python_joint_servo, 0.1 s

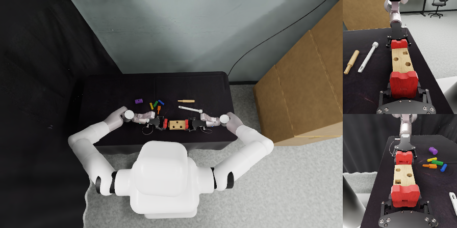R joints 63 57 -111 -73 62 -39 52, 347 -161 63, 2 94 -34, 100 -2 0, 60. L joints -65 44 104 -81 -52 -16 -44, 357 7 70, -11 -90 -43, -99 12 1, 60. Camera 19 -23 1189, 35 -2 -94, -4 -100 1
right.servo_j([1.098, 1.002, -1.930, -1.280, 1.079, -0.677, 0.904])
right.gripper.move(0.060)
left.servo_j([-1.130, 0.774, 1.810, -1.405, -0.903, -0.279, -0.761])
left.gripper.move(0.060)

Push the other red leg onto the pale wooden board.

right.gripper.move(0.019)
left.servo_j([-1.121, 0.763, 1.810, -1.398, -0.903, -0.288, -0.753])
left.gripper.move(0.019)
